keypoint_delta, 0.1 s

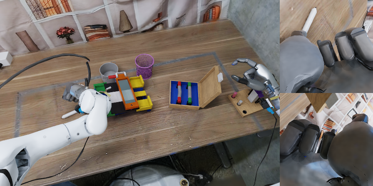R 368 658 542, -97 13 22, -22 5 -98, 52, tips -39 -139 230, -34 -198 230, -10 -145 131, 11 -149 125, 27 -153 115. L -278 819 487, -46 88 -13, -47 -11 88, 36, tips -30 142 236, -29 187 236, -4 146 139, 19 148 135, 33 153 123. Camera 875, 0 83 55, 100 0 0

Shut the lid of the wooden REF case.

R494511500501492507498490498i500500500l500500500 L500500500498500504502501496t500501500i500500500r500500500
